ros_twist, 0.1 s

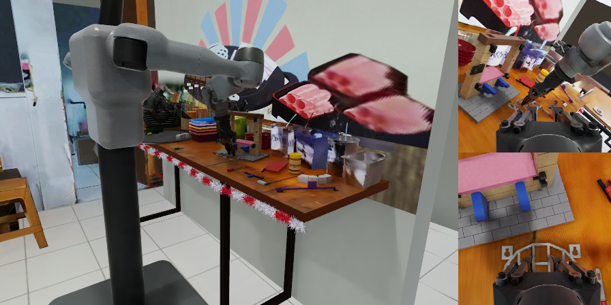R 496 -24 42, 27 0 -96, 3 -100 0, 30. L 379 171 199, 42 -86 -29, -70 -51 50, 26. Camera -308 -1114 399, 57 78 -25, 81 -58 1

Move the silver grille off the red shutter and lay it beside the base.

right_twist: {linear: {x: -0.004, y: 0.003, z: -0.040}, angular: {x: 0.00, y: 0.00, z: 0.00}}
right_gripper: {position: 0.016}
left_twist: {linear: {x: 0.000, y: 0.000, z: 0.000}, angular: {x: 0.00, y: 0.00, z: 0.00}}
left_gripper: {position: 0.026}
